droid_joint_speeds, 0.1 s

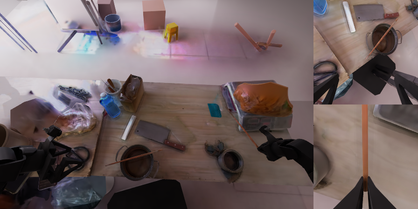R joints -51 107 72 -81 -91 33 58, 334 -646 84, 17 1 -99, 15 -99 1, 6. L joints 99 -56 -75 117 120 19 -75, 475 147 261, 6 -53 -84, -71 -62 34, 92. Torso joints 140. Base. Camera 353 -121 745, 46 -12 -88, -24 -97 1

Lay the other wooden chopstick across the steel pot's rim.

[-0.02, 0.00, 0.00, -0.03, 0.00, 0.00, 0.00, 1.00, 0.00, 0.00, 0.00, 0.00, 0.00, 0.00, 0.00, 0.09, 0.000, 0.000, 0.000, 0.00]
